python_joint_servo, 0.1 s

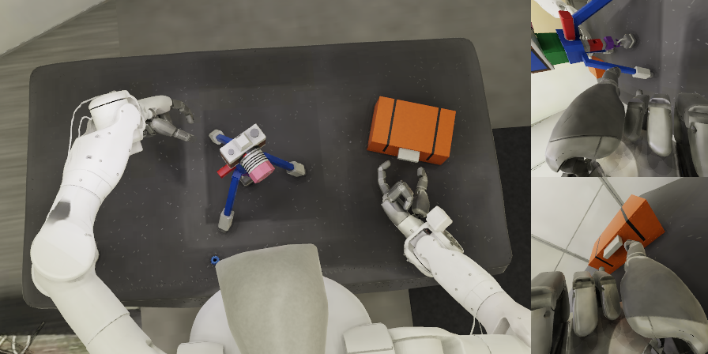R joints -5 -65 55 95 116 7 -32, 432 -349 68, 94 -31 12, -31 -95 -1, 66, tips -55 -60 199, -54 -137 198, -23 -77 97, -4 -81 91, 15 -88 82. L joints 95 -36 -22 56 -37 38 -9, 549 160 146, -41 -58 -70, 81 11 -57, 59, tips -50 65 200, -50 136 199, -21 75 100, -1 76 94, 18 83 84. Camera 75 26 1538, 24 -2 -97, -10 -100 0
right.servo_j([-0.079, -1.139, 0.965, 1.666, 2.022, 0.129, -0.554])
right.gripper.move(0.066)
right.move_thumb(-0.055, -0.060, 0.199)
right.move_index(-0.054, -0.137, 0.198)
right.move_middle(-0.023, -0.077, 0.097)
right.move_ring(-0.004, -0.081, 0.091)
right.move_little(0.015, -0.088, 0.082)
left.servo_j([1.651, -0.627, -0.385, 0.983, -0.650, 0.670, -0.159])
left.gripper.move(0.059)
left.move_thumb(-0.050, 0.065, 0.200)
left.move_index(-0.050, 0.136, 0.199)
left.move_middle(-0.021, 0.075, 0.100)
left.move_ring(-0.001, 0.076, 0.094)
left.move_little(0.018, 0.083, 0.084)

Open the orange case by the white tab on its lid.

right.servo_j([-0.086, -1.120, 1.005, 1.649, 2.006, 0.096, -0.547])
left.gripper.move(0.058)
